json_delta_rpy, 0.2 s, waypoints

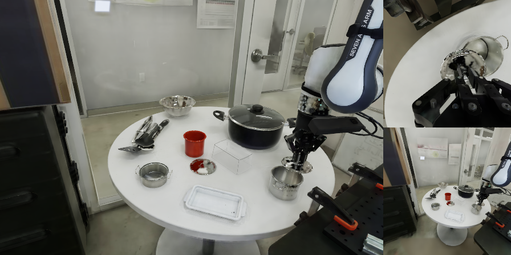R 340 -70 111, -1 1 -100, 40 92 1, 18. Camera 38 552 519, 74 -50 -45, -56 -83 2

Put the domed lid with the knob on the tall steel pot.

{"arm": {"position": {"x": -5.2, "y": 10.2, "z": 6.0}, "rotation": {"roll": -0.6, "pitch": 0.0, "yaw": 0.7}, "grip": 0.00}}
